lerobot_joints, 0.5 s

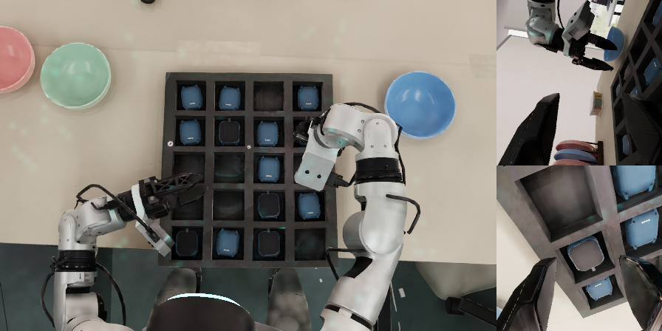R joints -90 -39 55 62 -23 -69 70, 356 -134 83, 10 14 -99, 30 94 16, 49. L joints -21 32 7 8 32 -71 -24, 260 53 134, 36 -93 4, -11 -8 -99, 50. Camera 102 -36 987, 22 1 -97, 6 -100 0
{"right_j1.pos": -89.7, "right_j2.pos": -39.3, "right_j3.pos": 55.0, "right_j4.pos": 61.9, "right_j5.pos": -22.8, "right_j6.pos": -68.7, "right_j7.pos": 69.8, "right_grip.pos": 59, "left_j1.pos": -20.9, "left_j2.pos": 32.2, "left_j3.pos": 6.6, "left_j4.pos": 7.9, "left_j5.pos": 31.6, "left_j6.pos": -71.2, "left_j7.pos": -24.3, "left_grip.pos": 61}

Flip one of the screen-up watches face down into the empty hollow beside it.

{"right_j1.pos": -96.4, "right_j2.pos": -34.6, "right_j3.pos": 62.8, "right_j4.pos": 65.5, "right_j5.pos": -55.3, "right_j6.pos": -76.2, "right_j7.pos": 38.3, "right_grip.pos": 59, "left_j1.pos": -24.8, "left_j2.pos": 32.0, "left_j3.pos": 8.2, "left_j4.pos": 9.4, "left_j5.pos": 37.2, "left_j6.pos": -76.4, "left_j7.pos": -22.7, "left_grip.pos": 59}
